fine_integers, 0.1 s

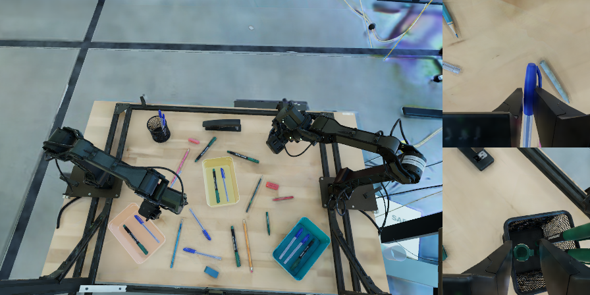R 203 -224 134, 47 25 -84, 68 -71 17, 21. L -66 203 96, 13 -2 -99, 43 90 4, 7. Camera -298 -6 1039, 42 1 -91, 5 -100 1
20284,-22447,13379,-27295,-11747,-8582,2066,-6618,20315,9568,6597,29354,190,746

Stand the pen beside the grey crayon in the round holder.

20288,-22563,13323,-27295,-11674,-8510,2082,-6632,20132,10559,5099,29720,-29,0
